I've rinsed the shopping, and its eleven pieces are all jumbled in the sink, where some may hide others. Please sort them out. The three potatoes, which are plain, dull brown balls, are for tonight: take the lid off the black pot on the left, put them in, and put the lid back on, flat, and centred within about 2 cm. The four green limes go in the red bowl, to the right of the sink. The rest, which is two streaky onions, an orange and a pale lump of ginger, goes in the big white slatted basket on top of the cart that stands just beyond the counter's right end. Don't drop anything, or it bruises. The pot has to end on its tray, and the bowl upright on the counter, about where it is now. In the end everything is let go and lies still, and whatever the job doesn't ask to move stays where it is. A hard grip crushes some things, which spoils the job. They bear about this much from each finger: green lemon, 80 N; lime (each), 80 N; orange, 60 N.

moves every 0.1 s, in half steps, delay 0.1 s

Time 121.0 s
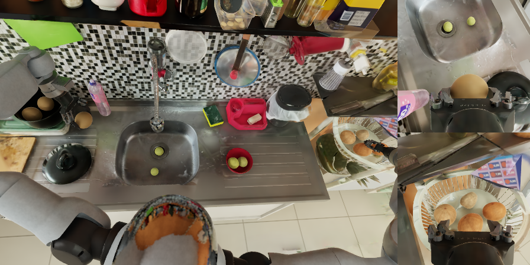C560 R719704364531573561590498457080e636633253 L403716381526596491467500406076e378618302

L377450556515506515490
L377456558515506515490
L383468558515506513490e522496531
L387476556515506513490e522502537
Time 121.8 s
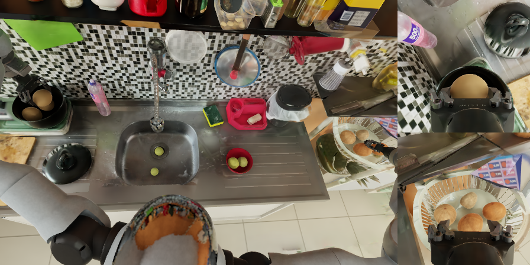C560 R719704364531573561590498457080e636633253 L361711400509599506455510411076e383620311

L498576500
L502572496
L502564498e486536505
L502558500e484538503
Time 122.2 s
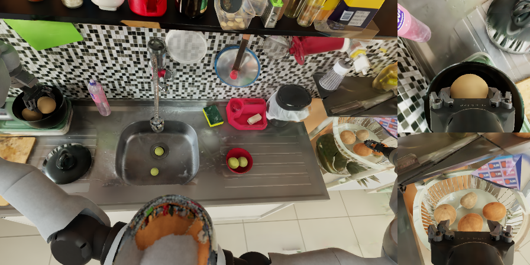C560 R719704364531573561590498457080e636633253 L359725401508599507455510411076e382625313

L504546502
L504536502
L500528500
L500524498
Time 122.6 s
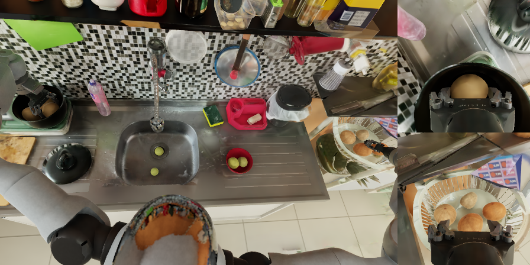C560 R719704364531573561590498457080e636633253 L359734401508599507455510411076e380630314

L500512500e492518498
L502504502e492516496
hold
hold
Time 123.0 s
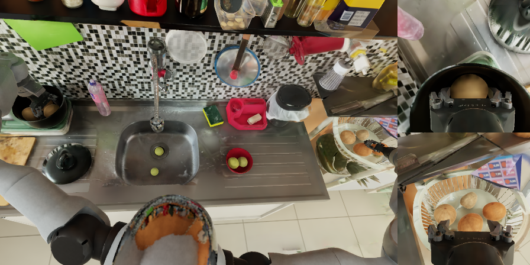C560 R719704364531573561590498457080e636633253 L360736401509599507455510411076e379632313

hold
hold
L498500498500500500514
L498500498500500500513
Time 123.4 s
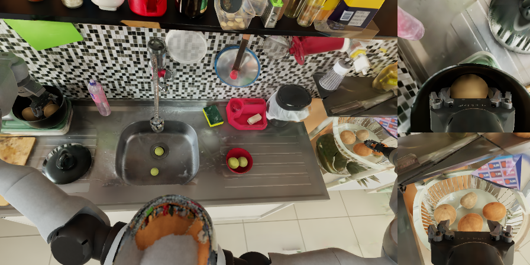C560 R719704364531573561590498457080e636633253 L360736401509599507455510411076e379632314

L500500500500500500512
hold
hold
hold
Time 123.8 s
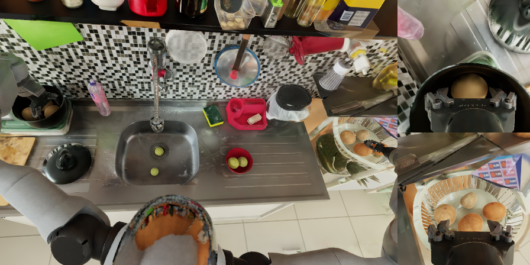C560 R719704364531573561590498457080e636633253 L359737401509599507455510411088e379632313

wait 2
L498490500
L498480498
L498464500
L498454498
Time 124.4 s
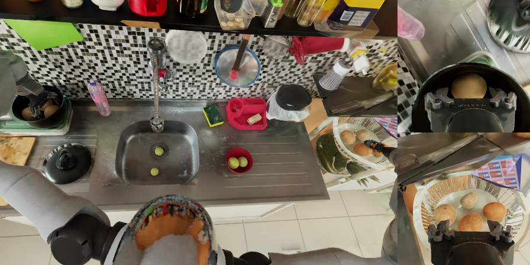C560 R719704364531573561590498457080e636633253 L359734401508599507455510411088e378631313

L498438498
L498424500
L504414492502492494500
L507412480503482490500
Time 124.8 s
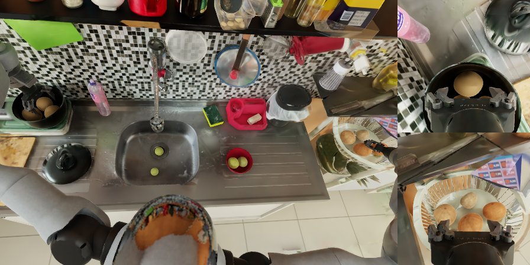C560 R719704364531573561590498457080e636633253 L359721400509599506456510411088e377629309

L512440459507470482500e454508424
L523470443507464472500
L528496430506462468500
L529500434508462468500
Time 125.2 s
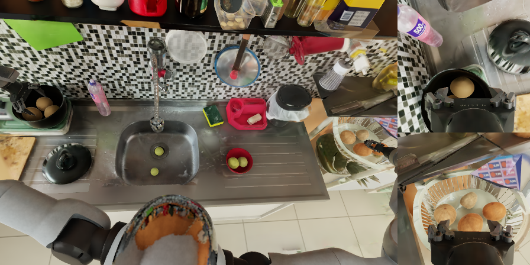C560 R719704364531573561590498457080e636633253 L361709391521597514481518404088e369630294

L537504432510460465500e478482385
L534512422510456463500e502426382
L521524405506452464500e516416375
L517532401504452464500e520436383
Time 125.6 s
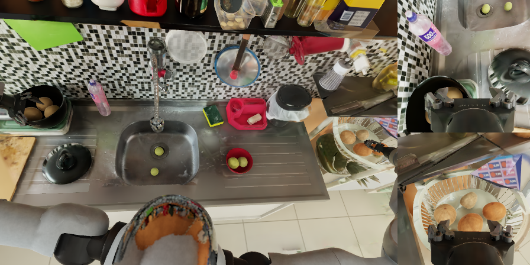C560 R719704364531573561590498457080e636633253 L366708380537588530513527405088e365629273

L521536407504458468500
L526532417506460470500
L526534419506460468500
L528536420506460468500
